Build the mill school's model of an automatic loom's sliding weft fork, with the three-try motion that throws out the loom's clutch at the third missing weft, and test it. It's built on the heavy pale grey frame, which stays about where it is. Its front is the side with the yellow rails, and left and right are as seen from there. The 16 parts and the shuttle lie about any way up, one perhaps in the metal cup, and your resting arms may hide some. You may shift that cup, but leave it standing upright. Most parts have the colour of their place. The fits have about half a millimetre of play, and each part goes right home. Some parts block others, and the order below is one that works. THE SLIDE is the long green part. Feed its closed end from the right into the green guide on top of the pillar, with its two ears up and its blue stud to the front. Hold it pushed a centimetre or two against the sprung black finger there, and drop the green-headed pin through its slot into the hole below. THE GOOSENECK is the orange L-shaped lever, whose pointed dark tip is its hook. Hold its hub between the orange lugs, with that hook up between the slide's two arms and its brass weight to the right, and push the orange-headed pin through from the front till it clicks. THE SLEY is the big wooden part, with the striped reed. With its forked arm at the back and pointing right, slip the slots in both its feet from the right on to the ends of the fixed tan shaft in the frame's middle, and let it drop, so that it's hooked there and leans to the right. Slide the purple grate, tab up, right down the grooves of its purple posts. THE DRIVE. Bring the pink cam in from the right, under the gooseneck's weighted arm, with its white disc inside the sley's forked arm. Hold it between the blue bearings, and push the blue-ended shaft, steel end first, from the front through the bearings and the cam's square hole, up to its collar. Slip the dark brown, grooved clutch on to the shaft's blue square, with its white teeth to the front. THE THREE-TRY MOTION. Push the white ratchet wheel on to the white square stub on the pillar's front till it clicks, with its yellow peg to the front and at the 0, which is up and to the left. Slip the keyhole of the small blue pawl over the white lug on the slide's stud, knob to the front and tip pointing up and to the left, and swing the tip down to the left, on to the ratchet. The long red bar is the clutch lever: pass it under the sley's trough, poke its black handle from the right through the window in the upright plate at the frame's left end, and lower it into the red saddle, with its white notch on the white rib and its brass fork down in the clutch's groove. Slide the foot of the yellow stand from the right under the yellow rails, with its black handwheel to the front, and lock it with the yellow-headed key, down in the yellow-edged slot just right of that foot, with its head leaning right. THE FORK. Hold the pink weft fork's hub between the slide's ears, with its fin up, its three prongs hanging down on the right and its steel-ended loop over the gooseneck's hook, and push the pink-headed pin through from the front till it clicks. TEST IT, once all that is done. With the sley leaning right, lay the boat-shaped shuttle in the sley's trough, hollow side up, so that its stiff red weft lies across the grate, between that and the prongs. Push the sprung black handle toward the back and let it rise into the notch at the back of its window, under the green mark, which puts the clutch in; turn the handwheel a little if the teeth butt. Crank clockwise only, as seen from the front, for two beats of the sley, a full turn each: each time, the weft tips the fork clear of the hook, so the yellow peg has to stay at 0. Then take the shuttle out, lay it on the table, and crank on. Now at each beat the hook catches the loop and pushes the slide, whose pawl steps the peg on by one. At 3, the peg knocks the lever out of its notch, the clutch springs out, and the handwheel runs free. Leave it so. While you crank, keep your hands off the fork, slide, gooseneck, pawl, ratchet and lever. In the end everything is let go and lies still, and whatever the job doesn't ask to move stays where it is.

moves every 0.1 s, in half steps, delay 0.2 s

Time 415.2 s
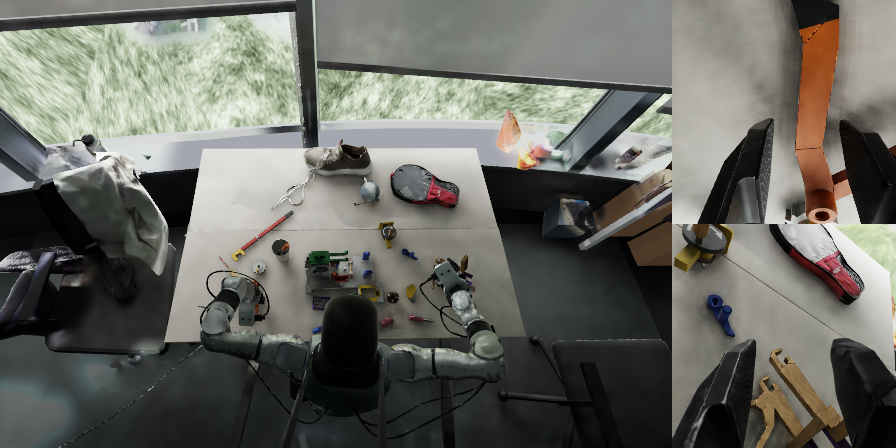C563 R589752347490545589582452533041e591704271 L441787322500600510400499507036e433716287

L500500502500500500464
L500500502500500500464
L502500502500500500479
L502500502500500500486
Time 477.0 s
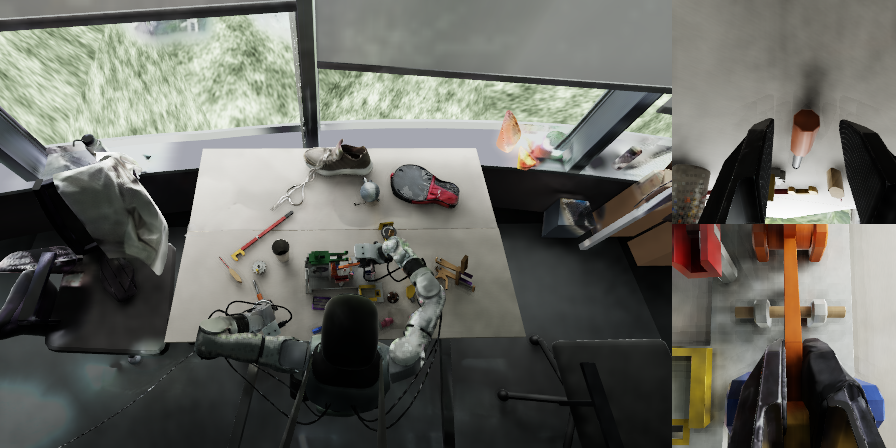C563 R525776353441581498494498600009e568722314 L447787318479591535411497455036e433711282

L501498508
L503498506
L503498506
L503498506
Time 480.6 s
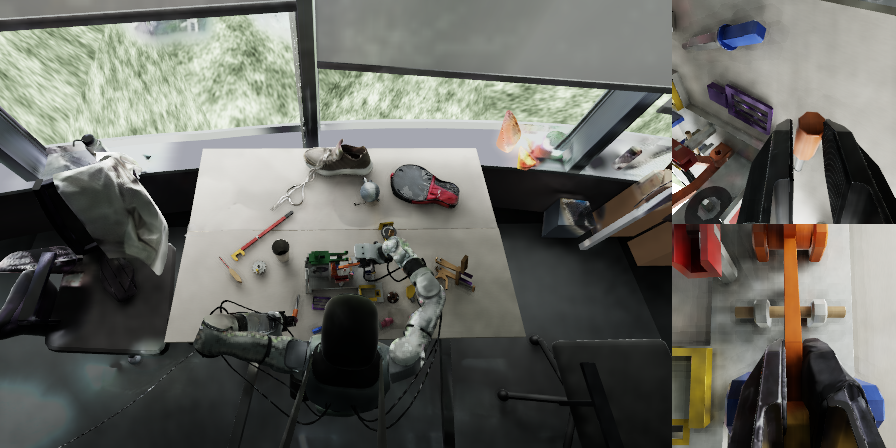C563 R525776353441581498494498600009e568722314 L477777303549585518414551493015e437700282

L562484516496496476490
L555488527502494482490
L556492539509494483490
L548494540511494485490
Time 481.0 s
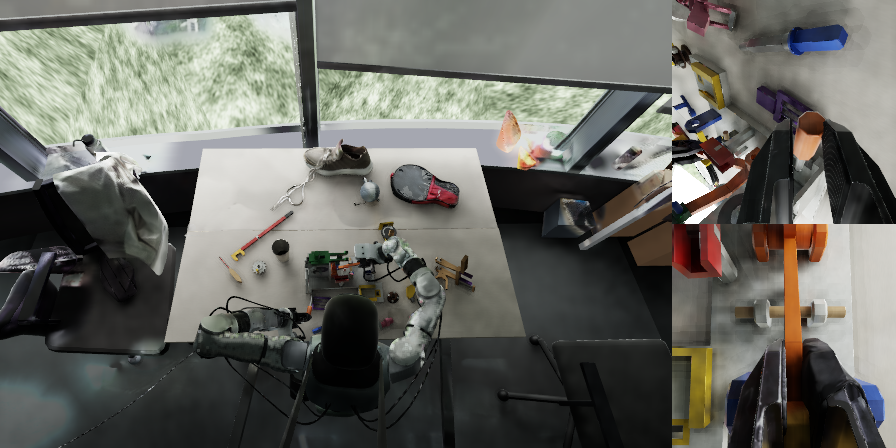C563 R525776353441581498494498600009e568722314 L487775306560578519422562492015e435707283

L544508540514494495490
L543520534516496503490
L547520532520500502490
L520514520513500507490
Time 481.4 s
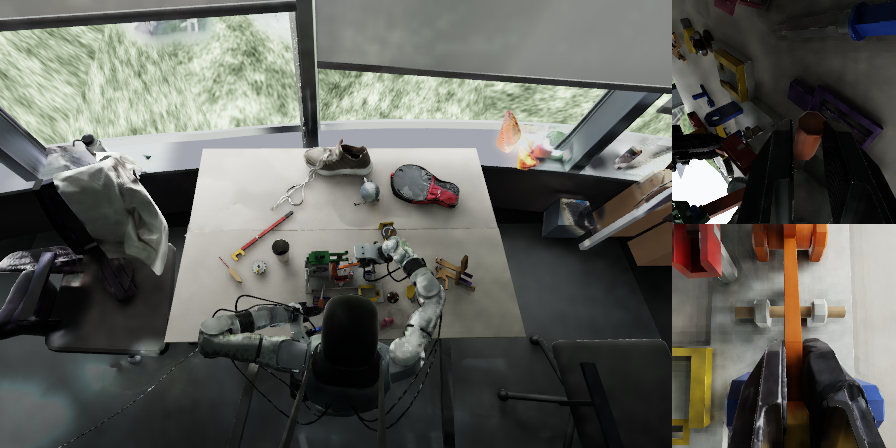C563 R525776353441581498494498600009e568722314 L498776313565572526427568495015e433719284

L517514512512492505490
L521516506512486501490
L529512505514484497490
L520510504512486499490
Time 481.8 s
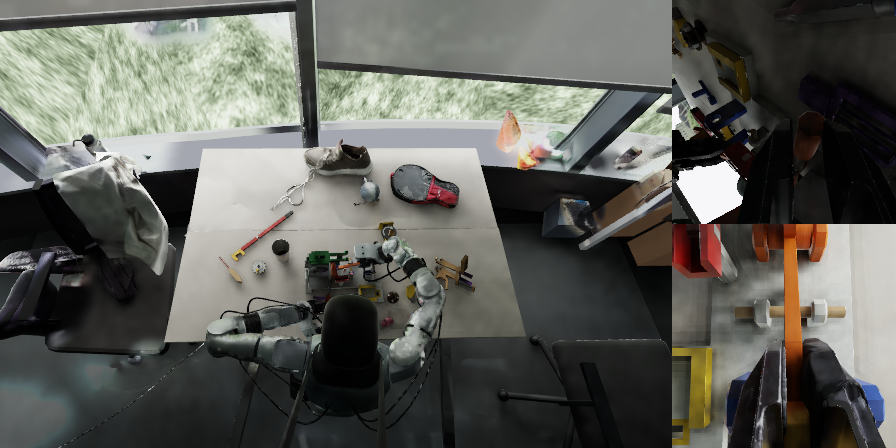C563 R525776353441581498494498600009e568722314 L501779316562572533425566498015e434729285

L514504503510492499490
L514502501508492499490
L516502501508490497490
L518504500510488495490
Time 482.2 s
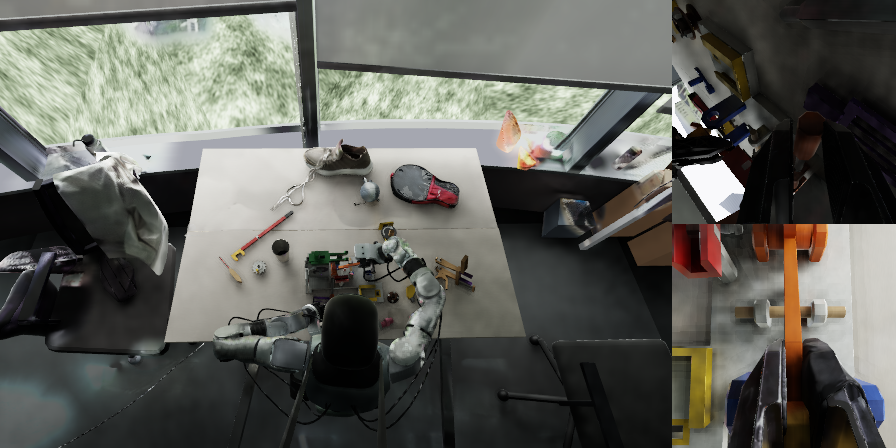C563 R525776353441581498494498600009e568722314 L504782317558569543425566497015e436739283

L516504501510486495490
L514502501510490497490
L510498499506494497490
L506496497
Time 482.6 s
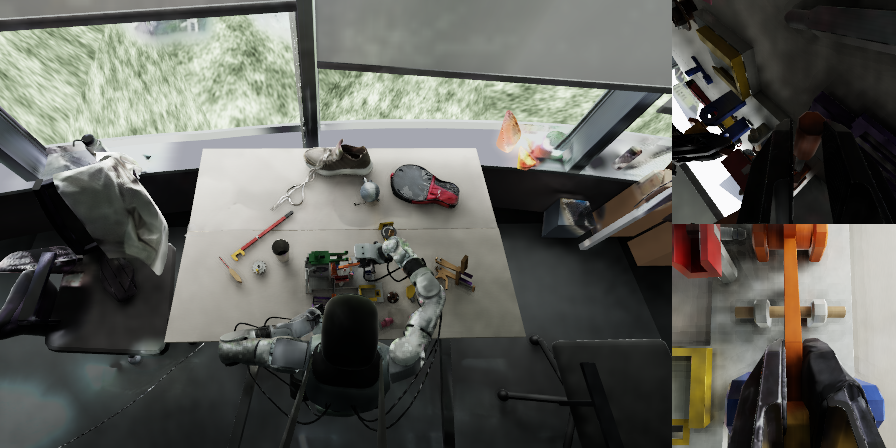C563 R525776353441581498494498600009e568722314 L507783318556566551426567494015e438744281

L506494495
L507494493
L507494493
L507494493
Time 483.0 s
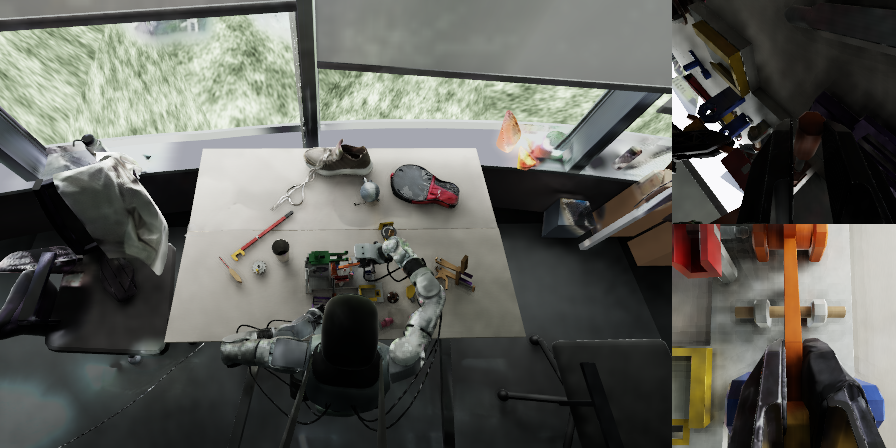C563 R525776353441581498494498600009e568722314 L507784318555566552426567494015e439745281

L508494495
L506496497
L502498498
hold
hold
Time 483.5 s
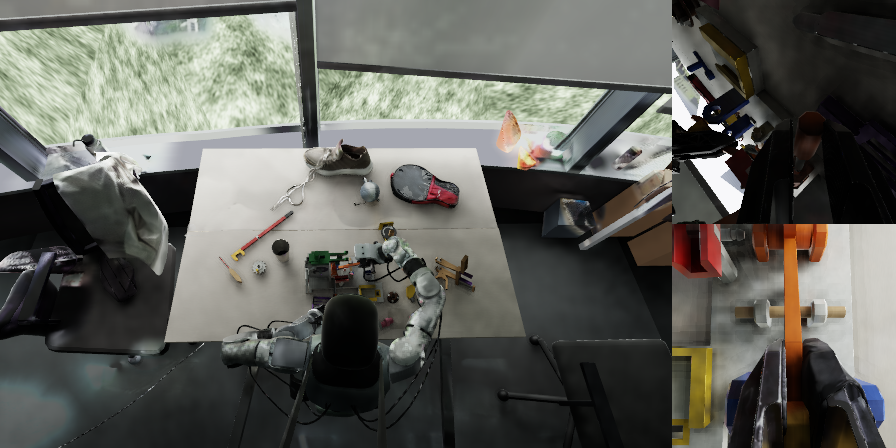C563 R525776353441581498494498600009e568722314 L508783317556565552427568494015e439745281

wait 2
L500500502
L500498504498502500490
L501496508
L501496508496502496490
L501498506
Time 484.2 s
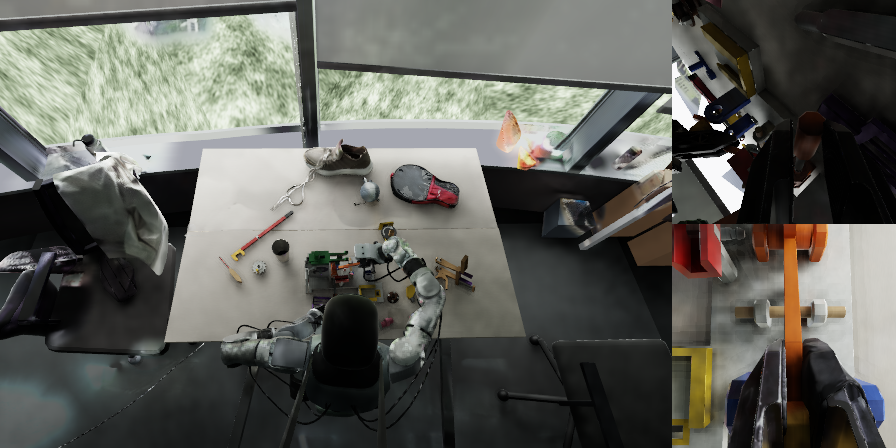C563 R525776353441581498494498600009e568722314 L508783318556565552426568495015e439745281

L501500506
L501500508
L499500510
L499502508
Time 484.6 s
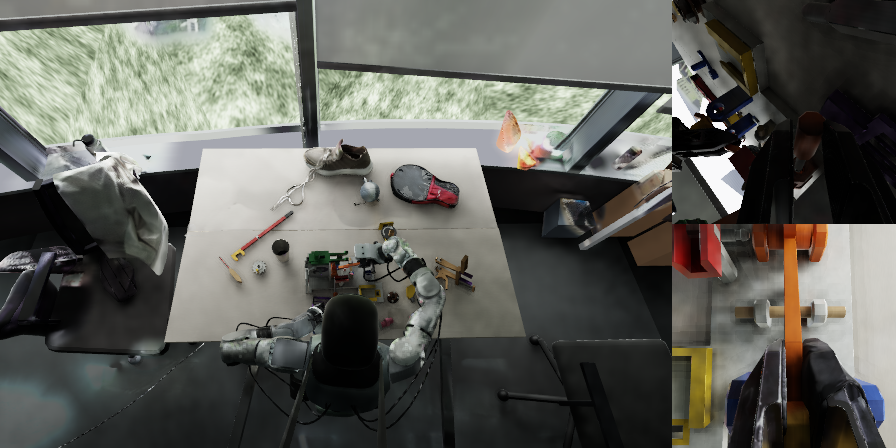C563 R525776353441581498494498600009e568722314 L508782319557564551428569494015e439744282

L499502508
L499502512
L497500516
L498500520
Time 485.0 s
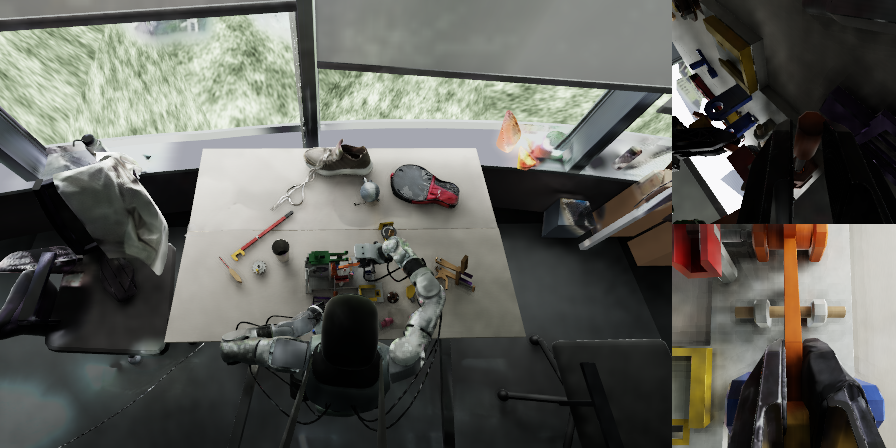C563 R525776353441581498494498600009e568722314 L508782319557565550428569494015e439744283

L498498520
L500498520
L500498520
L500498522
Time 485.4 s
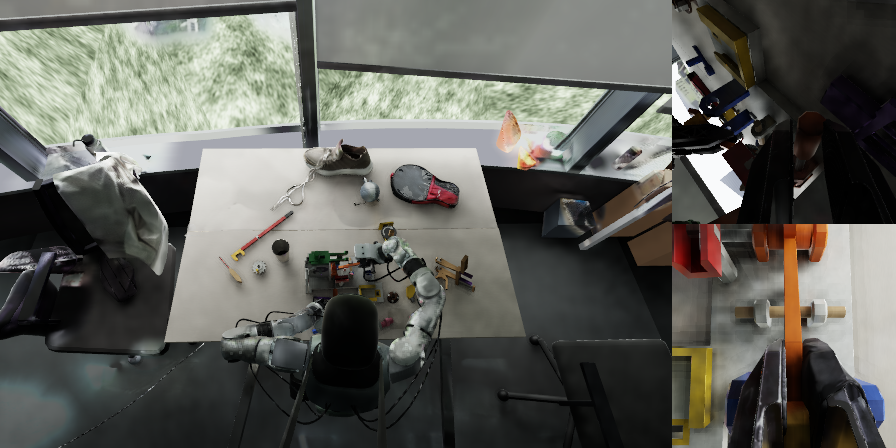C563 R525776353441581498494498600009e568722314 L508782322557565550427568494015e439744284

L500498522
L500498522
L500498522
L500498522
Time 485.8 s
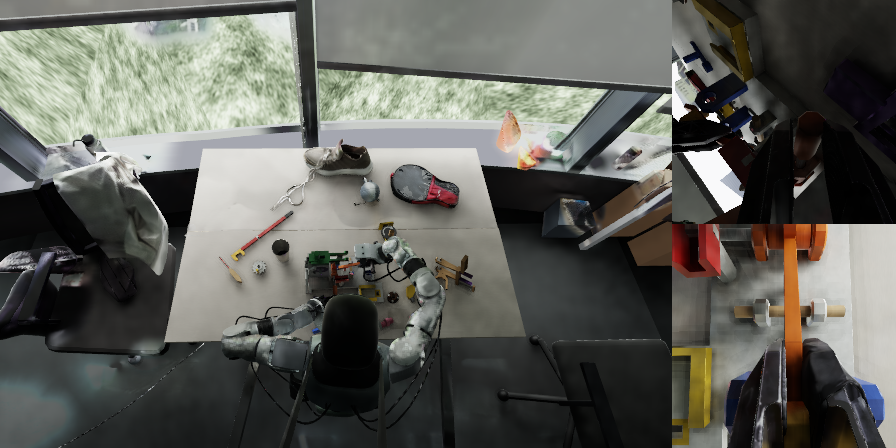C563 R525776353441581498494498600009e568722314 L507782325557565550427568494015e440744286

L500498522
L500498522
L500498522
L500498522
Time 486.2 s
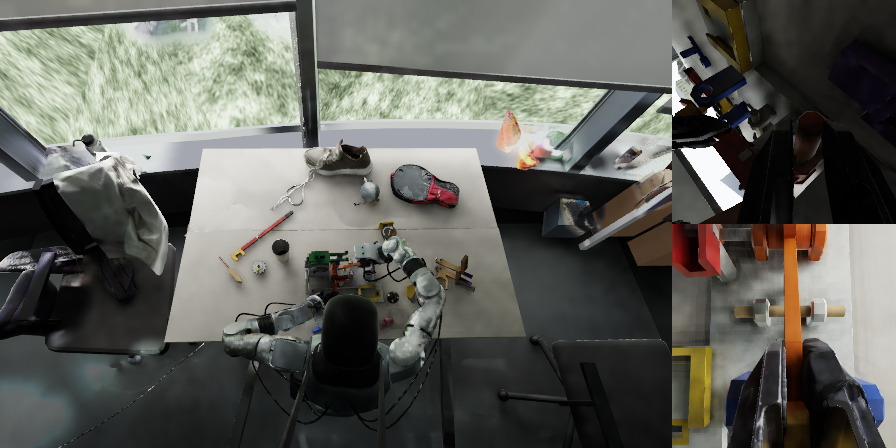C563 R525776353441581498494498600009e568722314 L507782328557565550427568494015e440743288

L500498522
L500498522
L500498522e507506505
L502498518
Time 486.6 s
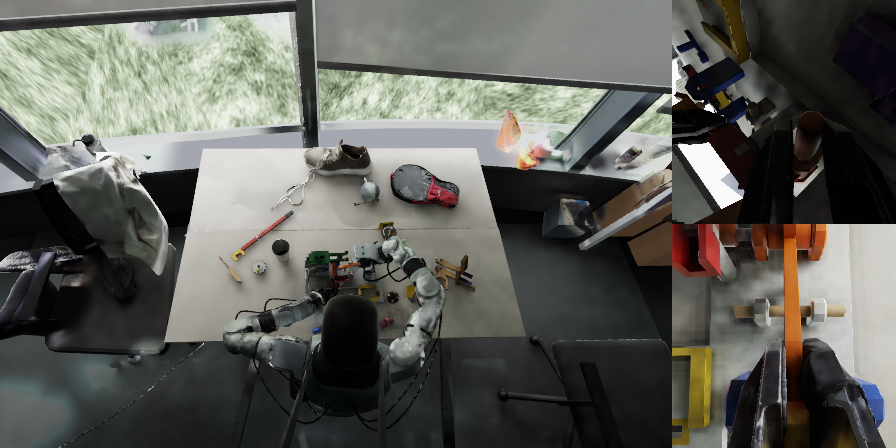C563 R525776353441581498494498600009e568722314 L507782331557565550427568494015e440743289

L501498514
L499496512502498498490
L497494514
L499494512
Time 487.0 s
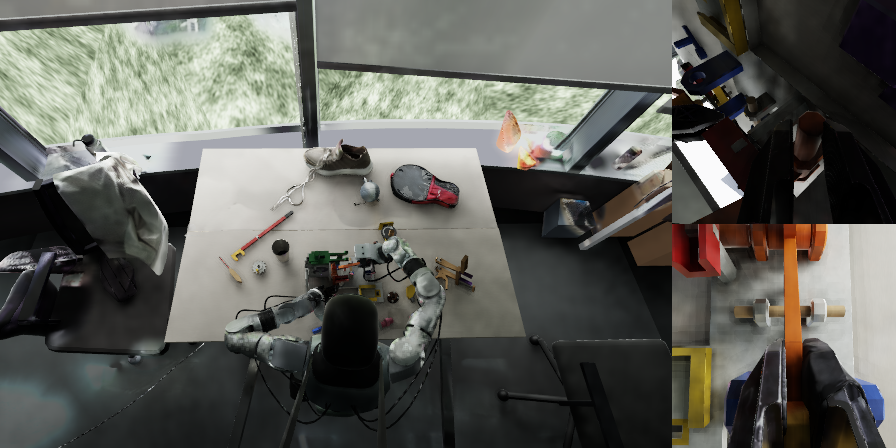C563 R525776353441581498494498600009e568722314 L507782333557565551427568495015e441744290

L499494510
L499494510
L499494510
L499494510
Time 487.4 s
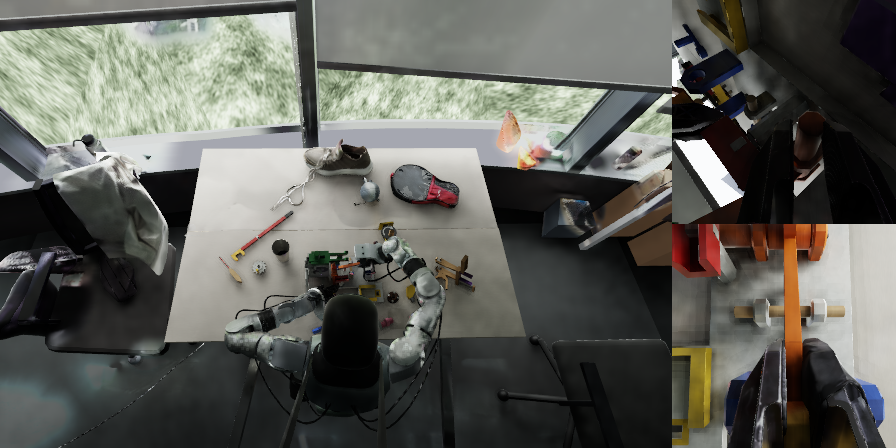C563 R525776353441581498494498600009e568722314 L507782333557564550428569495015e441744290

L499494510
L499494508
L499496508
L500500500500500500490
hold
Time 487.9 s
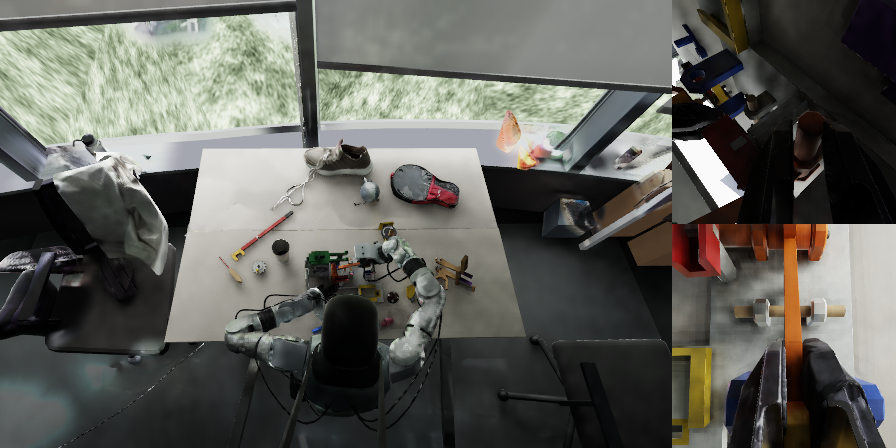C563 R525776353441581498494498600009e568722314 L507782333558565550428569494015e441744290

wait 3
L500500504
L501500506
L499500506
L499500506
L499500506
L499500506
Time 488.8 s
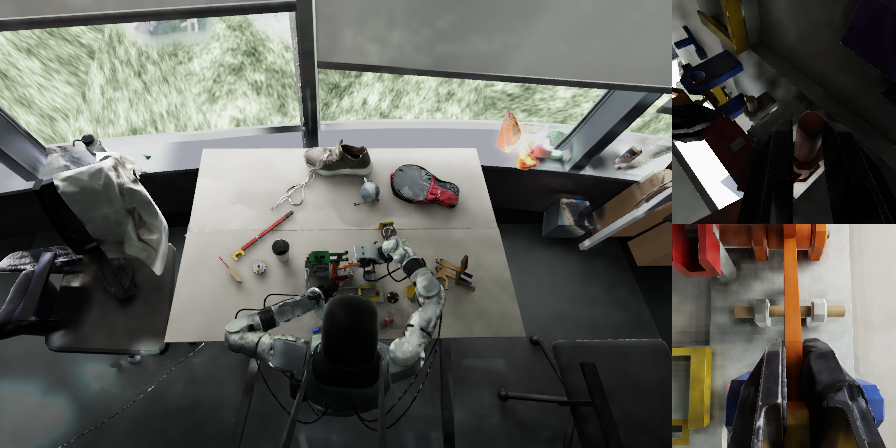C563 R525776353441581498494498600009e568722314 L507782333558565549428569495015e441744290

L499498506
L498498504
L498498504
L499498506
L499498506
L499498508
L499498508
L499500506
L499498506
L499498506
